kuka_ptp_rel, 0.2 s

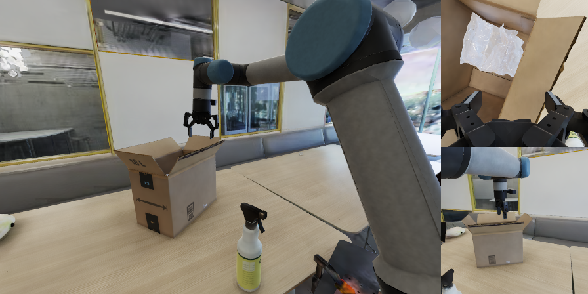R joints -173 -64 62 -92 -87 42, 671 232 373, 7 6 -100, -56 -82 -9, 85. Camera -43 467 503, 88 -41 -23, -42 -91 -2

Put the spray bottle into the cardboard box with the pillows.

PTP_REL {A1 0.08, A2 -0.56, A3 0.74, A4 -0.06, A5 0.00, A6 -0.90}
GRIP(84.9)
